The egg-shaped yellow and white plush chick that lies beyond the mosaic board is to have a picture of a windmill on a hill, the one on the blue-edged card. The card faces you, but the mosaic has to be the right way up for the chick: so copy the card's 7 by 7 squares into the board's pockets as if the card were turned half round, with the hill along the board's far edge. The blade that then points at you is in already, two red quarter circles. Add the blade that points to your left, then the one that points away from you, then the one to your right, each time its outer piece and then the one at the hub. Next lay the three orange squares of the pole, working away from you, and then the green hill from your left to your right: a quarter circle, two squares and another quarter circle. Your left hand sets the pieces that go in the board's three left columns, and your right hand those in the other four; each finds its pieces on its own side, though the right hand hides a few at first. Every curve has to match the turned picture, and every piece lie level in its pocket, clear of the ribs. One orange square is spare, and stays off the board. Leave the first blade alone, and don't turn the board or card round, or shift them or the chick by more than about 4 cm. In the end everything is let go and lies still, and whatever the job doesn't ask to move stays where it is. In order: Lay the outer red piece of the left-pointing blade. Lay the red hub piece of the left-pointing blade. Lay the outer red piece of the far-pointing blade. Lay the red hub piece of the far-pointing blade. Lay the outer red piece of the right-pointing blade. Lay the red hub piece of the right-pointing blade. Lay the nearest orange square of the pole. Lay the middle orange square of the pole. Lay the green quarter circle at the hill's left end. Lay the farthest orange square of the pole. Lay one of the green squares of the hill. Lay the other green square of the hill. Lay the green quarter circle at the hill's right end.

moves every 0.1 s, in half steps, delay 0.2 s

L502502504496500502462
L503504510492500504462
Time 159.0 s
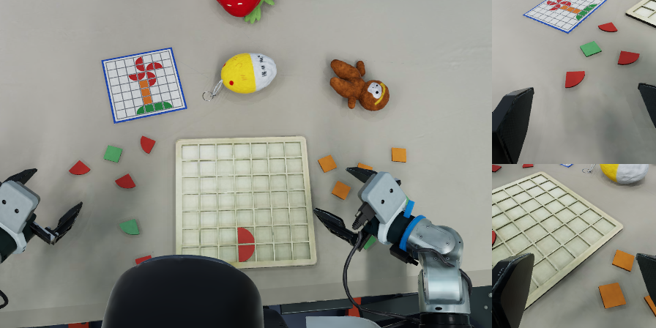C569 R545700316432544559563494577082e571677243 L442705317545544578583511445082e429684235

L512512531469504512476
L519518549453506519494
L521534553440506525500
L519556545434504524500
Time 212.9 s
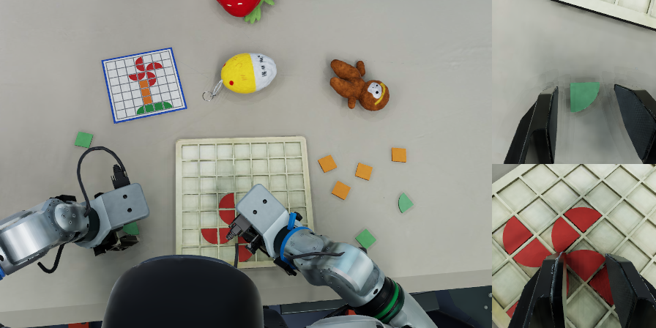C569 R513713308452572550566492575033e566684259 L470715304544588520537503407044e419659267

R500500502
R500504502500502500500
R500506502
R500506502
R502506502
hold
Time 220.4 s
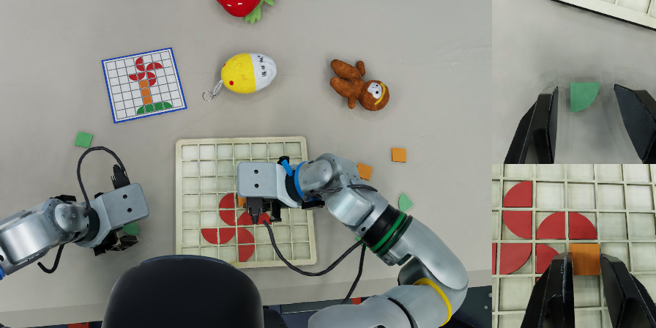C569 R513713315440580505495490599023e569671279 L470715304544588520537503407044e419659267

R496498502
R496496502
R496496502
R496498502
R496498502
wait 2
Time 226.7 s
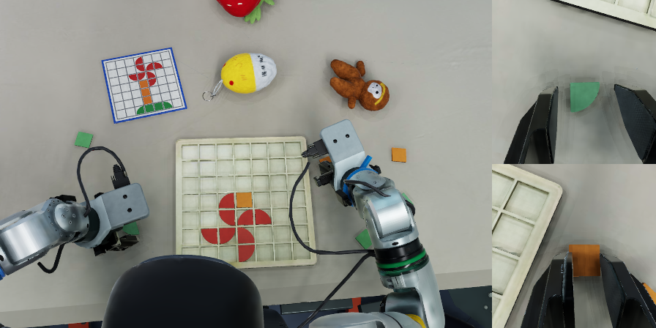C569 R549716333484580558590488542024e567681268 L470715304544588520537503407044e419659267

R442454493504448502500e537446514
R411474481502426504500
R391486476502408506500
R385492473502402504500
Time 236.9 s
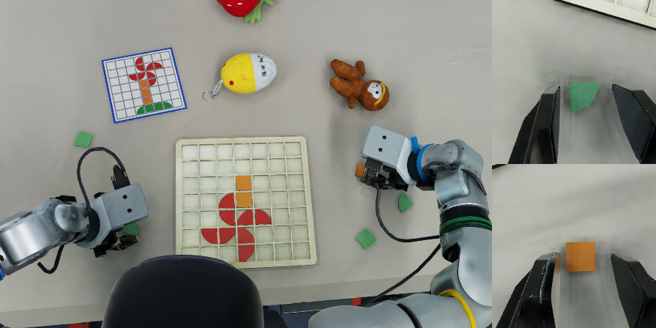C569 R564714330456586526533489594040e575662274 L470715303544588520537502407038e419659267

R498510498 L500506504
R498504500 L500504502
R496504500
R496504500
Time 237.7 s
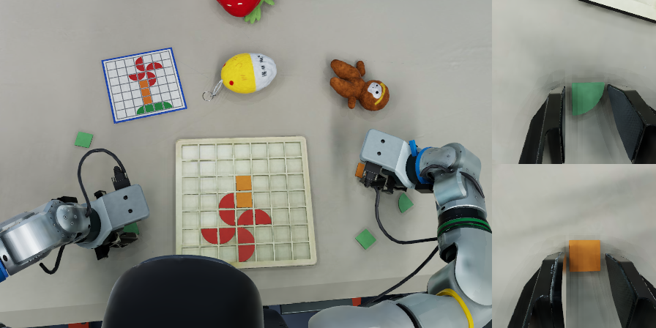C569 R563716330456586525532489594031e575663274 L470717304544588520537503407031e419660267

R498502498498502500495 L500502496500500500495
R500504496
R500492496 L500494498
R498480496 L498488498
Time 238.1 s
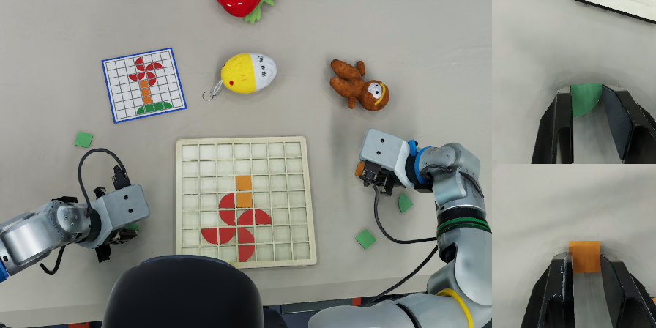C569 R563716330456586526532488594024e575663274 L470717305544587522538504407023e419660267

R484464499500496500506 L498476498
R468448504502492502500 L500464502
R423452507504484504500 L504466504
R389464509504478502500 L504474504
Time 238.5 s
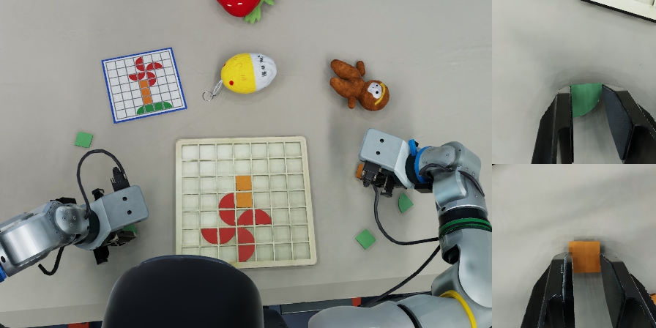C569 R562714329457587524532490594024e575662274 L469716304543588521537503407023e419659267

R359478510504470502500 L502484504
R347488507502468500500 L502488506
R351494505502468498500 L502492506
R356498503504468496500 L502492506
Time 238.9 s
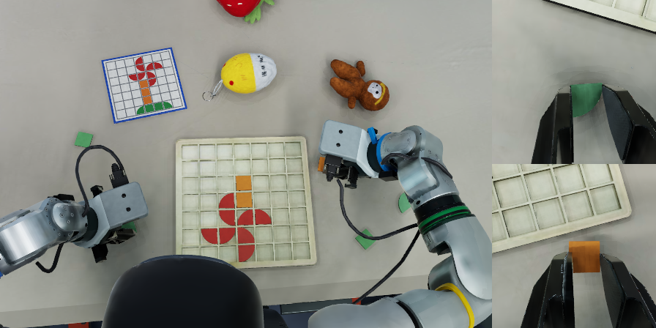C569 R542709330451586517518491598024e574662277 L469713304543588520537503407023e418657267

R382504503504474496500 L502492506
R404510504504478496500 L502492506
R447512507504488496500 L502494504
R473512510504494498500 L502496504
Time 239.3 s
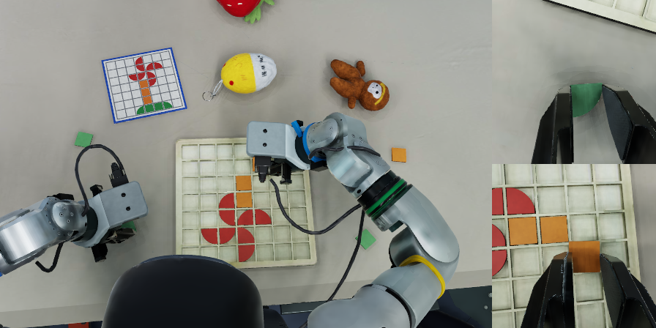C569 R517710329449586507499491600024e565667287 L469712304543588521537503407023e418657267

R495508512
R493502510506498500500
R495498510506498500500
R494494508
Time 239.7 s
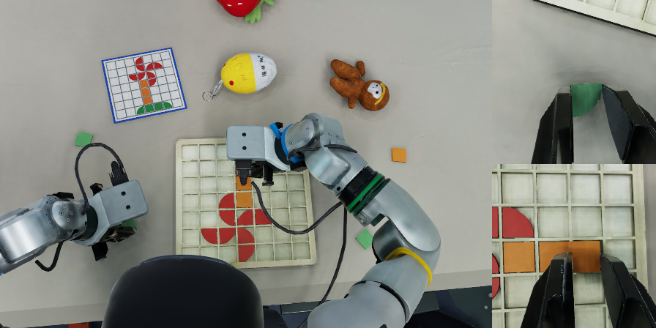C569 R512713329450586505496492600024e561669290 L470712304543588521537504407023e418657267

R494492508
R496490506
R494490508
R494490508
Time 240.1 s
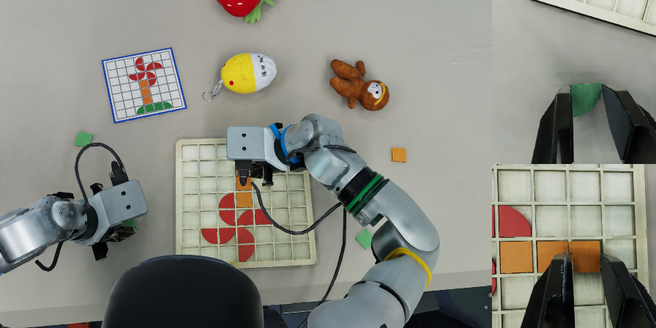C569 R512714329450586505496492600024e561669290 L470712304543588521537504407023e418657267

R496492506
R496492506
R496492504
R498494504
hold
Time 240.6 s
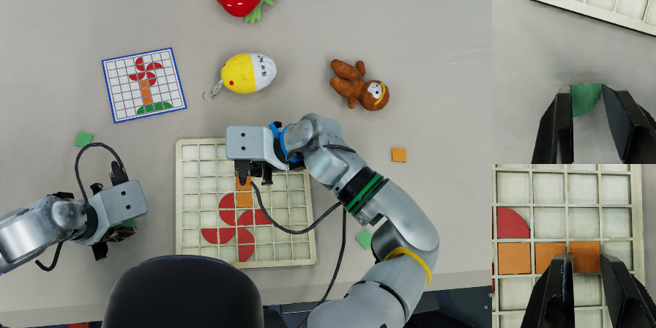C569 R512714330450586506495490599024e561669290 L470712304543588521537504407023e418657267

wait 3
R502504500
R504508498
R502508498
R504510498
R504508498
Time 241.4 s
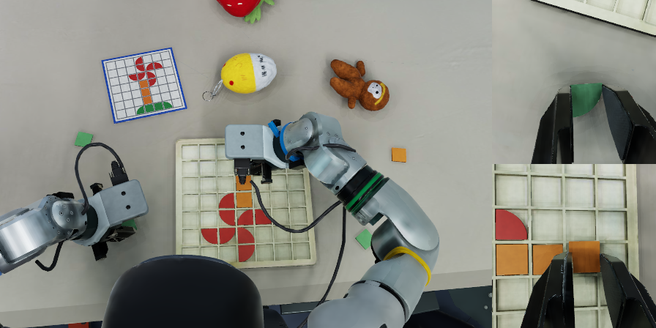C569 R511713330449586507494489599024e561669290 L470712304543588521537504407023e418657267

R504508498
R504508496
R504508496
R502506498
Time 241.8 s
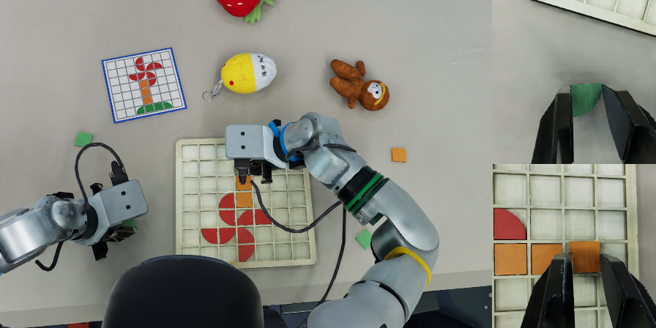C569 R512713331449586507495489599024e561669290 L470712304543588521537504407023e418657267

hold
hold
hold
hold
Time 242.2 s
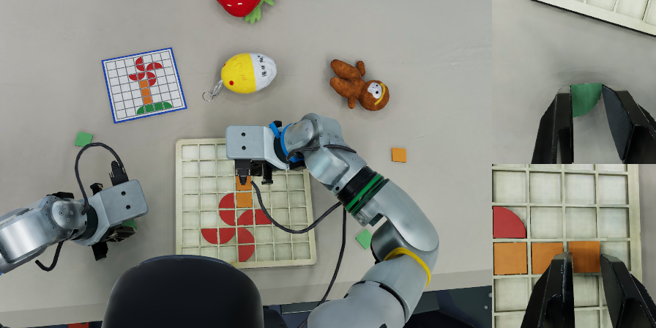C569 R512714330449586507495489599024e561669290 L470712304543588521537504407023e418657267

hold
hold
R500500500500500500514
R500500500500500500508
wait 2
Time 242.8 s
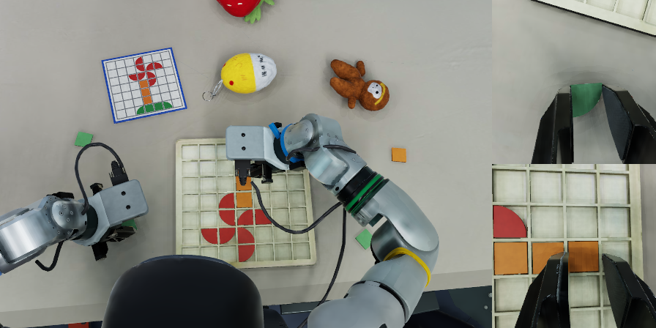C569 R512714330449586507495489599030e561669290 L470712304543588521537504407023e418657267

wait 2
R500492500
R502484498
R515472491500508502500
R525460485500514502500
